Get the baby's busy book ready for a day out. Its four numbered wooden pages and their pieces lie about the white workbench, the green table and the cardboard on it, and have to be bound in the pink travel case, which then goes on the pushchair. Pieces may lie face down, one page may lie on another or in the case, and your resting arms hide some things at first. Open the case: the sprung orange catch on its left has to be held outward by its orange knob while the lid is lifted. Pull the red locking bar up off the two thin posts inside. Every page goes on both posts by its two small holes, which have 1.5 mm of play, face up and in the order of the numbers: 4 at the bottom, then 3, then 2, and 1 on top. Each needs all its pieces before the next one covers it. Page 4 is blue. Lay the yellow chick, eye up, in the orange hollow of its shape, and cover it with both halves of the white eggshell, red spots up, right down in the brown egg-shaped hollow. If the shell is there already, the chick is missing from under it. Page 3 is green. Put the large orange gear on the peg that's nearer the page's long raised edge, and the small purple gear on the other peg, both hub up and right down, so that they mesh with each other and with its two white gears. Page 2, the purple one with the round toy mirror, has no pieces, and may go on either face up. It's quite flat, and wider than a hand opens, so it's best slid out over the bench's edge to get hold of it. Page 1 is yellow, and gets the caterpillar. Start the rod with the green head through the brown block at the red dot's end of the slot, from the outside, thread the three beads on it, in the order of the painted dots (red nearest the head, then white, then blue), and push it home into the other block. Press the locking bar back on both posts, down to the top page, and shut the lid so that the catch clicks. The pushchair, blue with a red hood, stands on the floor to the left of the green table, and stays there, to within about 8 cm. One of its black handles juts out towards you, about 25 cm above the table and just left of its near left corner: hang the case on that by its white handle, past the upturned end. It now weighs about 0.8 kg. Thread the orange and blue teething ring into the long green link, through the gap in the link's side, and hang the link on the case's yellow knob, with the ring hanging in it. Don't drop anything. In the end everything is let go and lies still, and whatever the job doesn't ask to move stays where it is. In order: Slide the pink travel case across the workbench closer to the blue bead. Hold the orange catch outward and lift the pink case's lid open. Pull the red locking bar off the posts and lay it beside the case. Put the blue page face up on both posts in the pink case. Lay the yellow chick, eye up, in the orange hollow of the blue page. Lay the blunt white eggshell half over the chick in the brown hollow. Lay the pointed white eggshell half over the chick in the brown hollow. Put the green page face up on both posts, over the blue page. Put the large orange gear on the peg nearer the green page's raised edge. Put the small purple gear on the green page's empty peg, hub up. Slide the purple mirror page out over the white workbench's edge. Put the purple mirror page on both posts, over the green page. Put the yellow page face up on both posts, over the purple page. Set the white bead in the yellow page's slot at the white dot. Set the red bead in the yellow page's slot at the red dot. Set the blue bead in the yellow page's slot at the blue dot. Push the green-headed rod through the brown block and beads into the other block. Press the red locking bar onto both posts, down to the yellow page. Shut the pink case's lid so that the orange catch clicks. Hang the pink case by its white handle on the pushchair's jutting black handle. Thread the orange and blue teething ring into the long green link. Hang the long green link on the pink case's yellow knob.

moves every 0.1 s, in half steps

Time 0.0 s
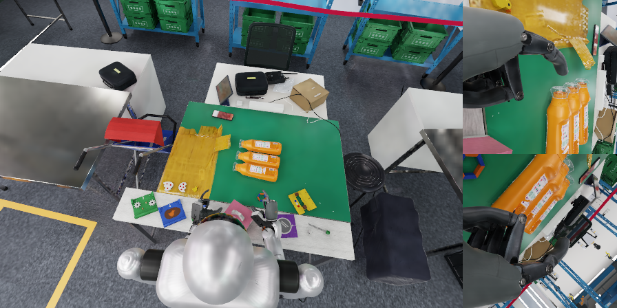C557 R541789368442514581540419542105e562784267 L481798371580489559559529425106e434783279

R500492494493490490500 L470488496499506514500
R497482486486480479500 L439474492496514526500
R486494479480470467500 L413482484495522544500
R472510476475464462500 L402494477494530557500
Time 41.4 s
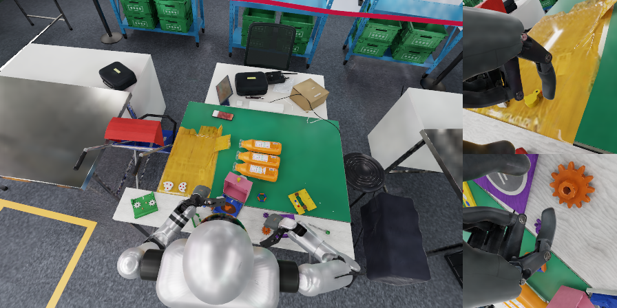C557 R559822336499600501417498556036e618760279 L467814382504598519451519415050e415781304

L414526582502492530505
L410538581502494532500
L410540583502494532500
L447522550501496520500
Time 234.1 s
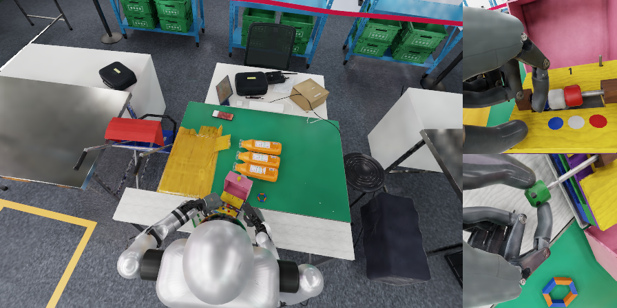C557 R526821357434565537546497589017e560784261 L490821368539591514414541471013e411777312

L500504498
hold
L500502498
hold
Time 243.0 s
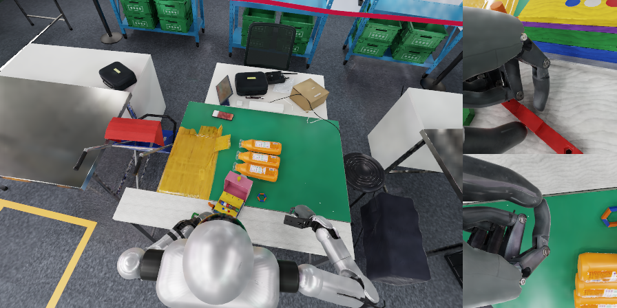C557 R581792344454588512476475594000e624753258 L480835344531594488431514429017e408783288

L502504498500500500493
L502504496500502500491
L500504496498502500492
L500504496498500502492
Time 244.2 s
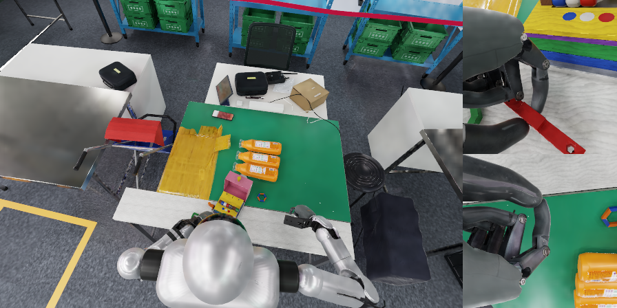C557 R581792344454588512476475594000e624753258 L481830343531594488430513430010e408783288

L496492504
L498498504
L498498504
L498498504
L498498504
L498498504
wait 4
L520464531500494498492
L542432559500486498492
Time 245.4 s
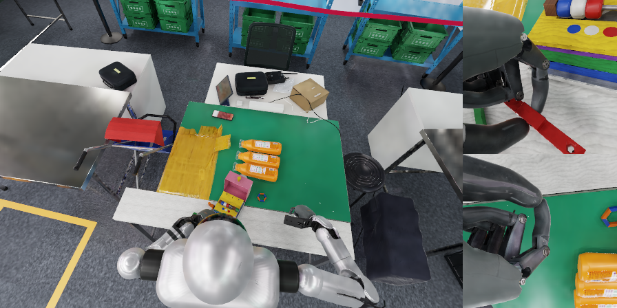C557 R581792344454588512476475594000e624753258 L481828345530595487432512428010e408783289

L562414576502484496492
L562418576502484498492
L566444585502482498492
L573472593500480496492
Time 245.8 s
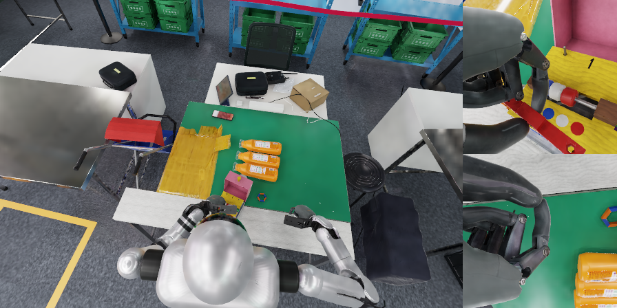C557 R581792344454588512476475594000e624753258 L494813364532594493444513418010e425781300

L573498595500480498492
L575512595500480498492
L548508553500490498492
L519494513
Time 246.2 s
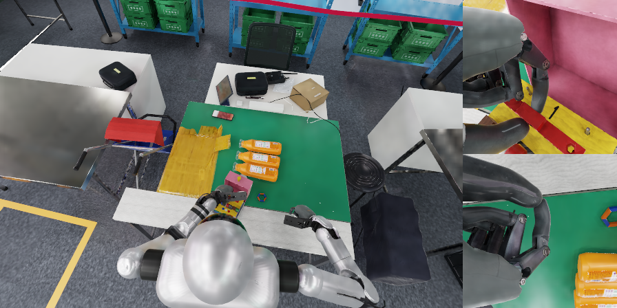C557 R581792344454588512476475594000e624753258 L505814379534594497453514413010e439775311

hold
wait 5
L507504508
L509506513500502502492
L511502517
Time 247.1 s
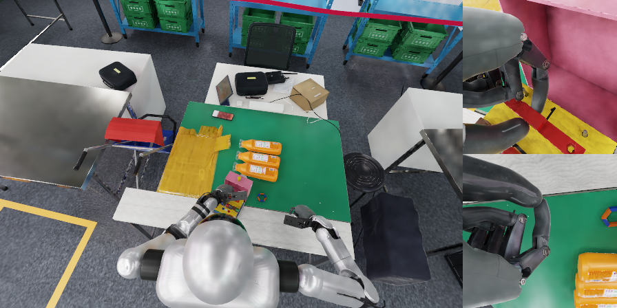C557 R581792344454588512476475594000e624753258 L505815380533594496452513413010e440774313

L511500515
L509500511
L507500510
L507500510e497488520
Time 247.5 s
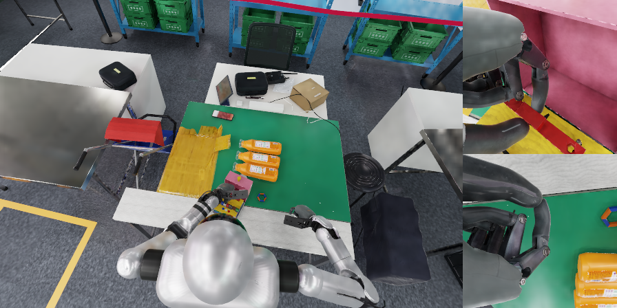C557 R581792344454588512476475594000e624753258 L507816382534594496452513413010e441772315

L507498512e496486522
L501502514
L501500508
L502498502
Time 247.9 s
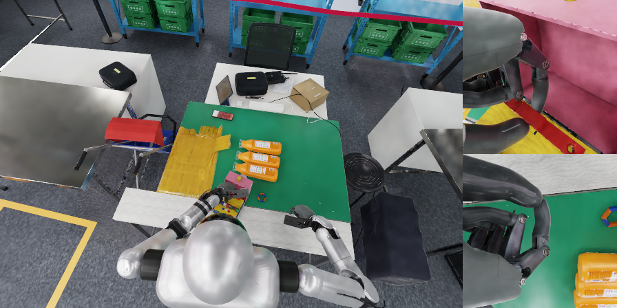C557 R581792344454588512476475594000e624753258 L508817384533594496452513413010e441770318

L504498502
L504498502
L502496500
hold
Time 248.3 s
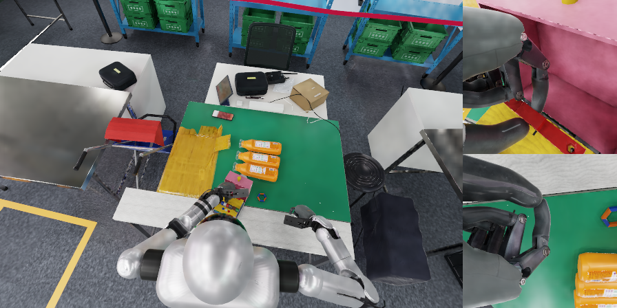C557 R581792344454588512476475594000e624753258 L508816384533594497452514413010e441770318

hold
hold
hold
L500506500498500504492
L502510502496500506492
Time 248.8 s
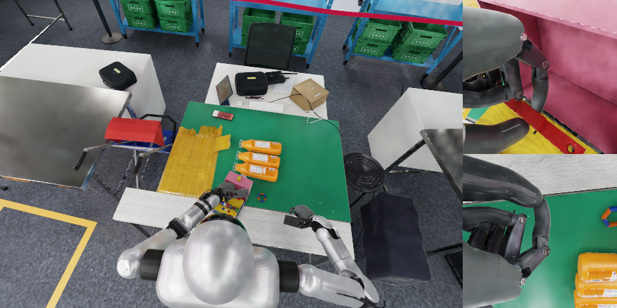C557 R581792344454588512476475594000e624753258 L508817384532595495452512413010e441770319

L504508502
L504506502
L502504500
L502504500
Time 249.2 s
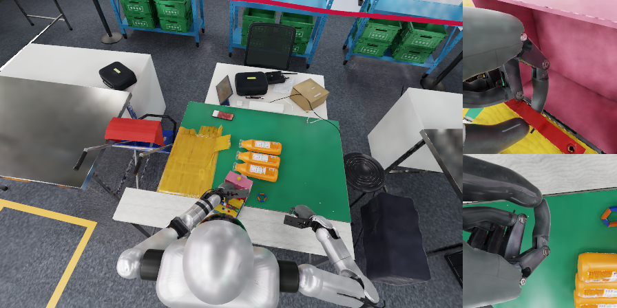C557 R581792344454588512476475594000e624753258 L508819384531595495452511413010e442769319

L502508500e495494512
L502506500e493494513
L498508502
L498510502
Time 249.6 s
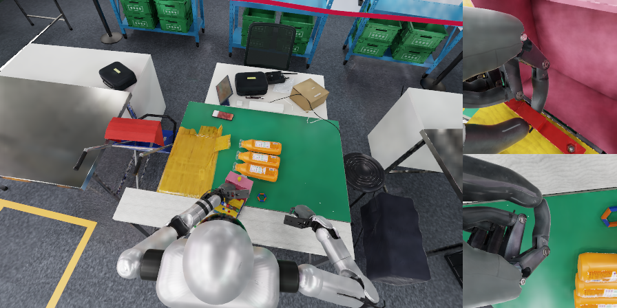C557 R581792344454588512476475594000e624753258 L508820384531595495452511413010e442768321

L500506502
hold
hold
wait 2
L500502502
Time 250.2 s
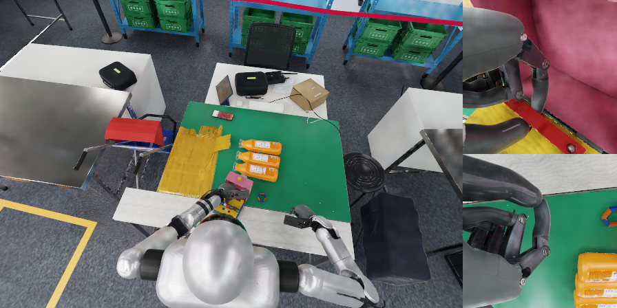C557 R581792344454588512476475594000e624753258 L508821384531595495452511413010e442768321

L500504502
L500506500
L500508500
L498506500
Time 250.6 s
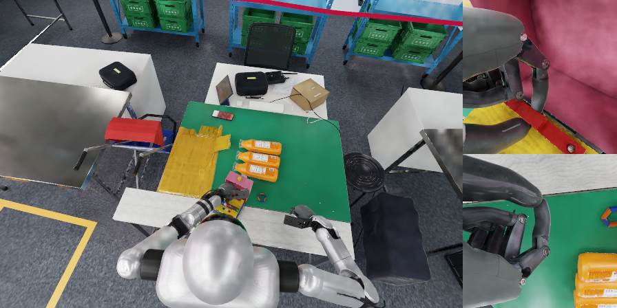C557 R581792344454588512476475594000e624753258 L509822384532595495452512413010e443767321

L498504498
L498504498
L498504498
L498504496498500500514
L498502496498500500513
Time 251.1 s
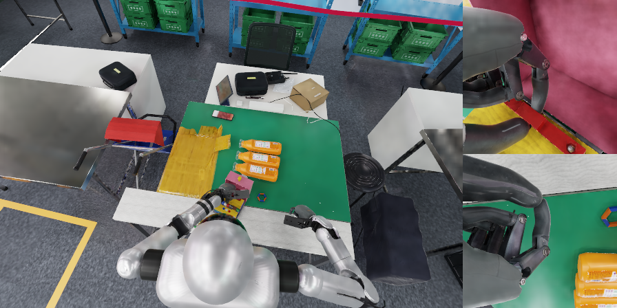C557 R581792344454588512476475594000e624753258 L509822384531595495452512413013e443767321

L498500498498500500509
L498496498e489498509
L498470500e476502508
L496446504
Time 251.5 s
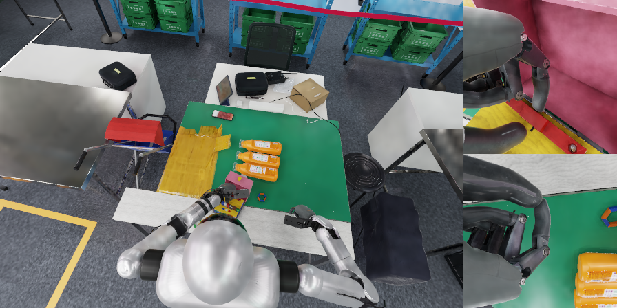C557 R581792344454588512476475594000e624753258 L508818384531595494452510413017e440767322

L500462502
L498490500
hold
hold
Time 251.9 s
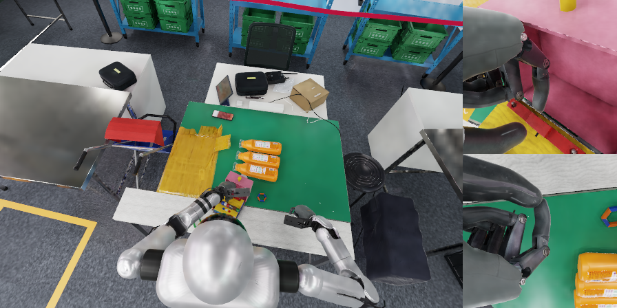C557 R581792344454588512476475594000e624753259 L508815384531595495452511413017e438768322

hold
R462496531504486494514 L482482497498498498500
R426492562505474486507 L464464497498496498500
R410478585511470485506 L423482496498492494506
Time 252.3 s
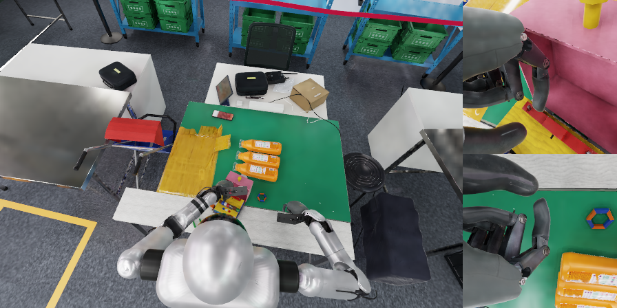C557 R572793351460591507463477590006e620758269 L503810383533594494454511412018e433771320

R410474589511468485500 L391506492497488490506
R408476587511468485507 L371524489495484492508
R406476587511468487507 L375522487493486492506
R406478585509468487509 L409534463491476483505
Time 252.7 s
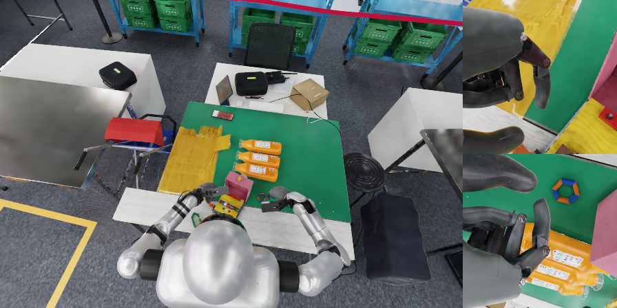C557 R556791365468595504443478579010e612762290 L482812382540592495462511408024e416777313

R406478585509468485508 L440544440486462475500e480542389
R406478583509468483509 L474536450489478483500e508530417
R404478581509468483507 L496514478496494494500
R404478581509468485509 L504498498
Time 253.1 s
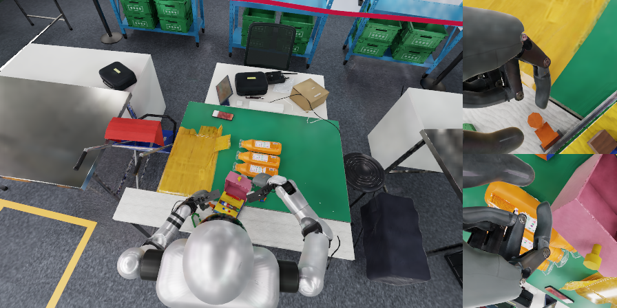C557 R536789384481598502422484560021e594754316 L474818374550586497478509403025e414782299

R402478581509468485508
R402478579507468483510
R401476577507468483507 Le519504491
R435480545505482492500 Le519504491
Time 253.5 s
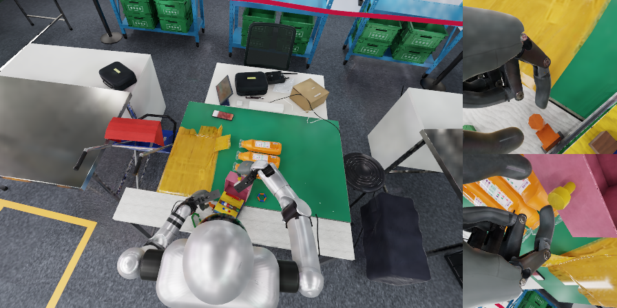C557 R519786399491600504410490542030e572741332 L474818374550587497478509403025e415782298

R467486514504494496500e457474513 L506498500
R494498500
hold
hold
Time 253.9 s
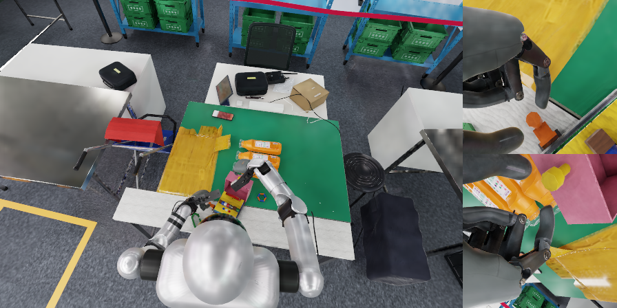C557 R517785400492600505409491540030e568738333 L475818374550586497478509403025e416783298

hold
hold
hold
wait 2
R500506500 L500506500
